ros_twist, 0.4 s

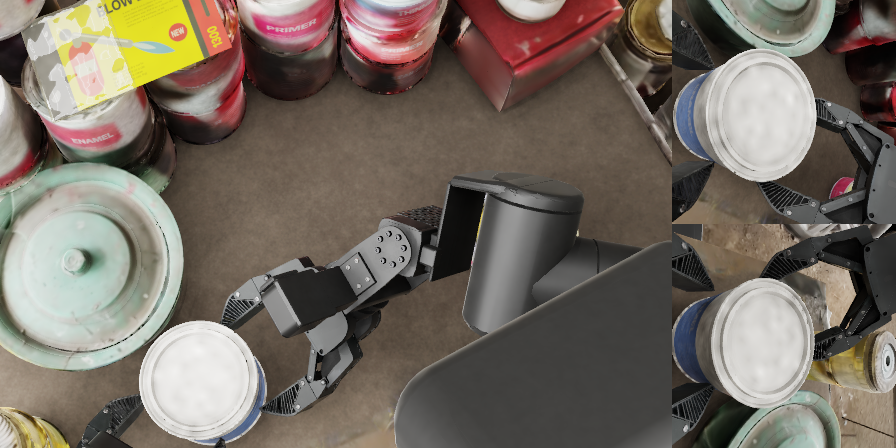R 261 130 104, -7 73 -68, 100 9 -1, 83. L 232 207 104, 44 -58 -68, -80 -60 0, 83. Camera 105 100 1107, 24 -10 -96, -40 -92 0

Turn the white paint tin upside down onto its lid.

right_twist: {linear: {x: 0.000, y: 0.000, z: 0.082}, angular: {x: 0.03, y: 0.22, z: -0.01}}
right_gripper: {position: 0.072}
left_twist: {linear: {x: 0.001, y: 0.001, z: 0.083}, angular: {x: -0.16, y: 0.12, z: 0.00}}
left_gripper: {position: 0.072}
